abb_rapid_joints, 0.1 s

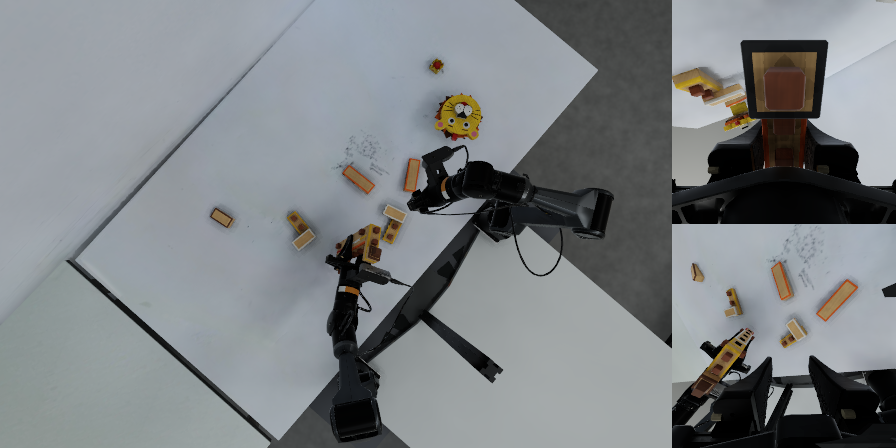R joints 25 63 -60 12 70 48, 202 -159 196, 17 36 -92, -35 -85 -40, 47. L joints -38 85 -25 34 -38 6, 249 16 106, 48 -79 -39, 87 34 37, 31. Camera 284 52 1340, 3 -3 -100, -75 -66 0
T_ROB_R: MoveAbsJ [25.0,63.2,-60.3,11.5,69.7,47.8], vmax, fine, tool0;
T_ROB_R: g_MoveTo 47.1;
T_ROB_L: MoveAbsJ [-38.1,85.4,-25.2,34.4,-37.5,5.8], vmax, fine, tool0;
T_ROB_L: g_MoveTo 31.4;

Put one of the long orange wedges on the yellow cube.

T_ROB_R: MoveAbsJ [25.8,72.8,-65.0,7.8,69.8,42.3], vmax, fine, tool0;
T_ROB_R: g_MoveTo 48.6;
T_ROB_L: g_MoveTo 0.0;
